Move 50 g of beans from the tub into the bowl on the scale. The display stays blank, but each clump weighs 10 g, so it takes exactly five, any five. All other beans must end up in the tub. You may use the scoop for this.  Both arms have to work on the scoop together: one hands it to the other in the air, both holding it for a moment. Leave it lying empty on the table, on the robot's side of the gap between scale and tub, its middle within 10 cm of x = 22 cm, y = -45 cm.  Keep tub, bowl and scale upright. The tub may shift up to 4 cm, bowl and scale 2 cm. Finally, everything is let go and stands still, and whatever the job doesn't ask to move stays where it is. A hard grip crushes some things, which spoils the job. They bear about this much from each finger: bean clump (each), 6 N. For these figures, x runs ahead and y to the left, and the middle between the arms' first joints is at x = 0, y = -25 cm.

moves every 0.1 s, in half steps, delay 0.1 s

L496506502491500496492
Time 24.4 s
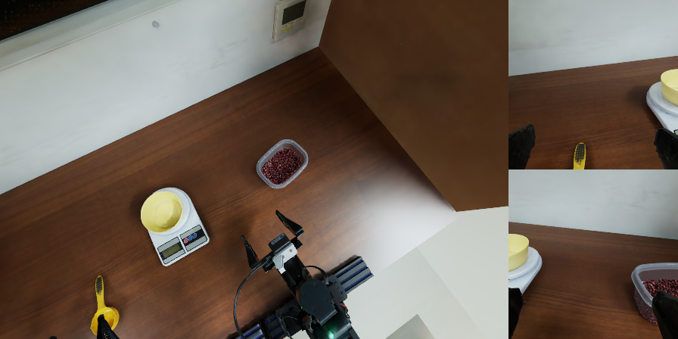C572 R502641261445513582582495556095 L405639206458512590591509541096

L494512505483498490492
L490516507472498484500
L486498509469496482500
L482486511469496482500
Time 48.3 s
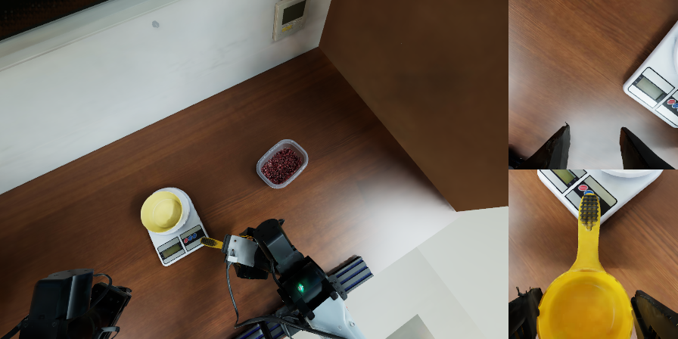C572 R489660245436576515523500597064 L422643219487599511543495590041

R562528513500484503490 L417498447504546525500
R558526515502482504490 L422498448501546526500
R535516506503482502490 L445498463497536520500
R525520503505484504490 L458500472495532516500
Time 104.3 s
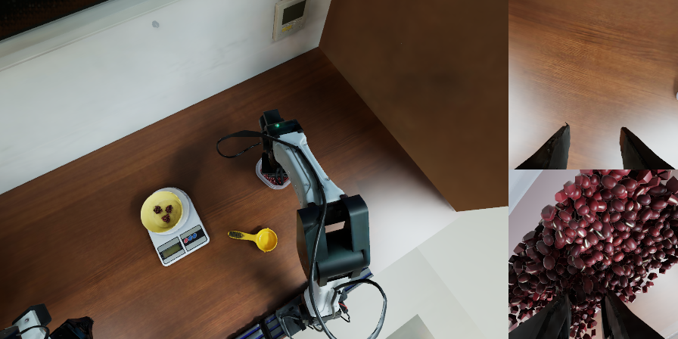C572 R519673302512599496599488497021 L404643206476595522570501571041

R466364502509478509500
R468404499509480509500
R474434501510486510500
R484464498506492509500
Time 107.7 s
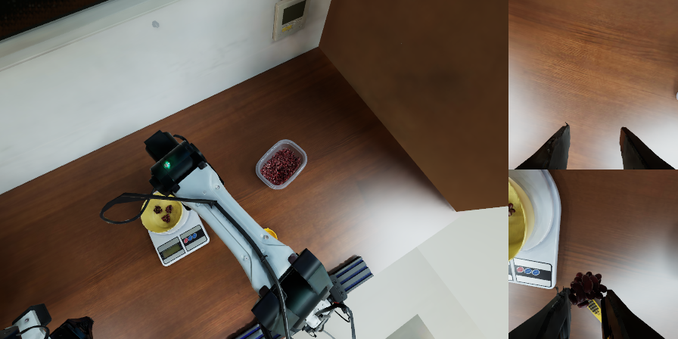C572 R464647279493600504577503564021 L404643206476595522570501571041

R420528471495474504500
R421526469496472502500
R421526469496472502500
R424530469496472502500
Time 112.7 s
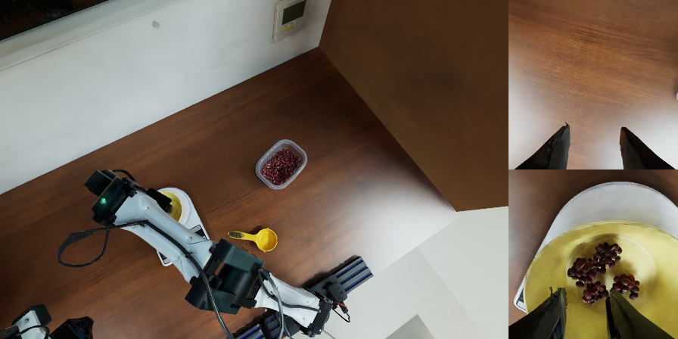C572 R430662266487599496547509588028 L404643206476595522570501571041

R560420536505530506500
R573452539503536502500
R586484531498540493500
R586498531499542492500
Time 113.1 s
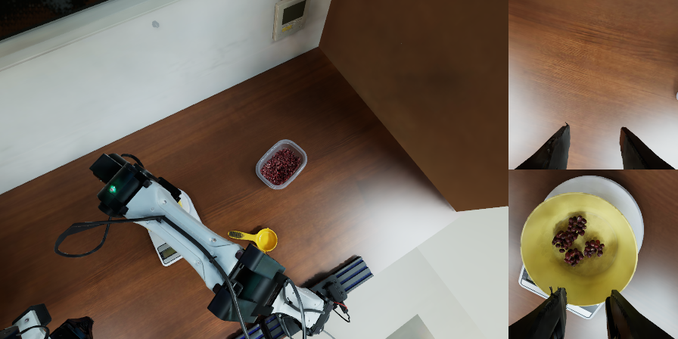C572 R440652271484599499558510581028 L404643206476595522570501571041

R585498532500544490500
R587492534503544490500
R587488536504544491500
R589490538504544491500
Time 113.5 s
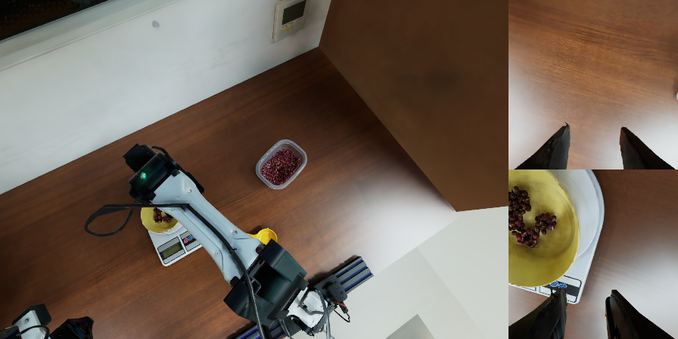C572 R454654275490599498574509567028 L404643206476595522570501571041

R586490538504544491500
R586492538505542489500
R583492538505542489500
R583494538505542489500
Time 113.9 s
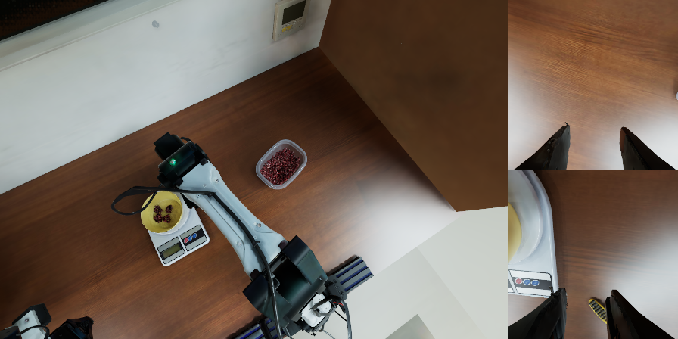C572 R467655281494600498586506550028 L404643206476595522570501571041

R583494538507542490500
R584494537507542490500
R584492537505542489500
R586492538505542489500
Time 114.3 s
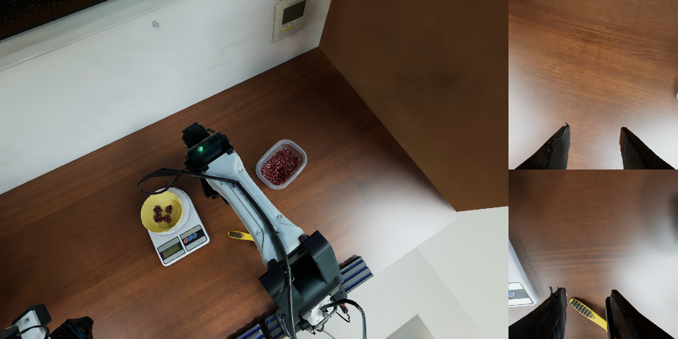C572 R480656286498600498595502531028 L404643206476595522570501571041

R587494536505542489500
R588494532504542488500
R587494534504542488500
R588494532504542488500
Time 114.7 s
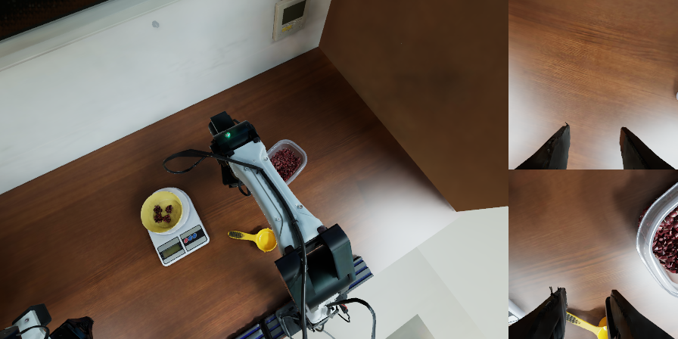C572 R492657293501600498599499510028 L404643206476595522570501571041

R589496530502542487500
R586498528501540486500
R563500519501528488500
R554500517501526488500
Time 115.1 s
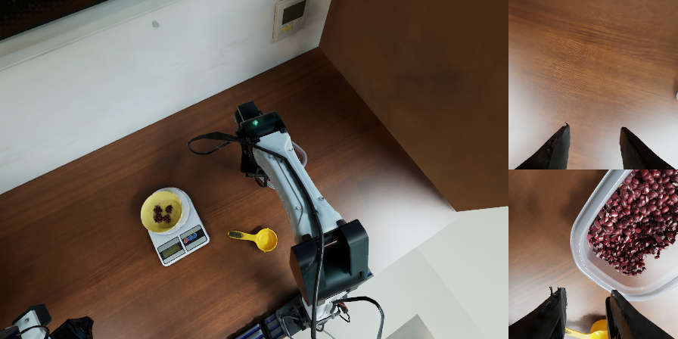C572 R505657298503600498599496490028 L404643206476595522570501571041

R549502518501524488500
R550504519499524487500
R549504518498522489500
R541506518498518489500
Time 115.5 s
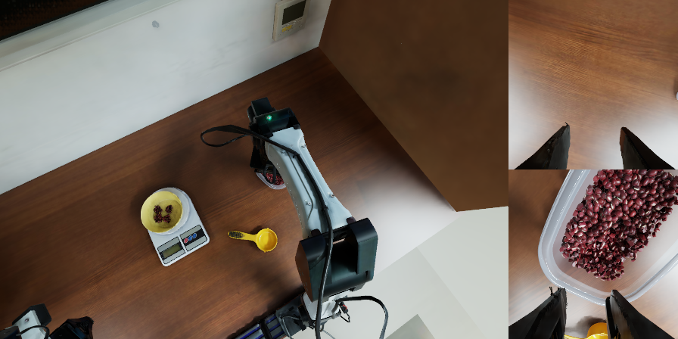C572 R511657300505600498598494479028 L404643206476595522570501571041

R533504516500514490500
R529504514500514490500
R529504514500512490500
R531504515500512490500
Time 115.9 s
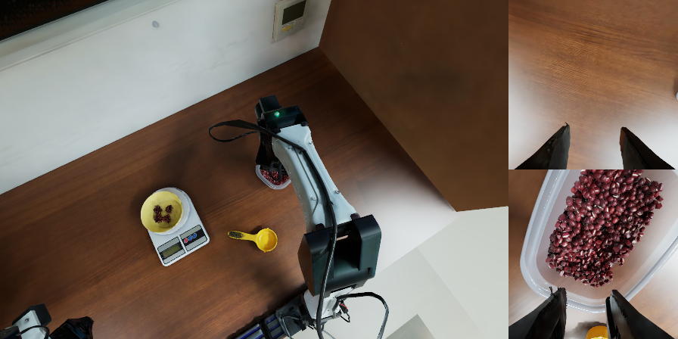C572 R515657301506600497596493473028 L404643206476595522570501571041

R531504515498512489500
R525502513499512492500
R519502511499508492500
R516502509499506492500
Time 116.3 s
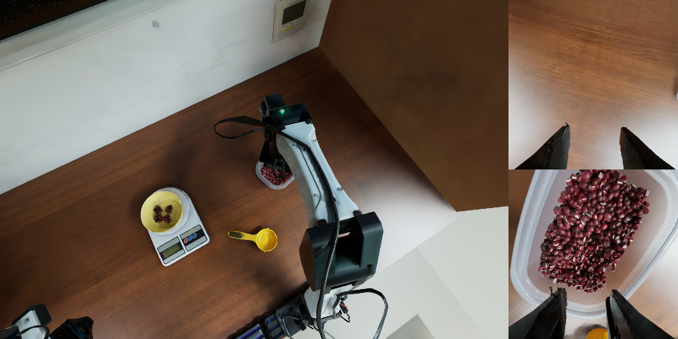C572 R518658303507600496595492469028 L404643206476595522570501571041

R514502508499504492500
R514504505499504492500
R514502505499504492500
R511502505500504493500
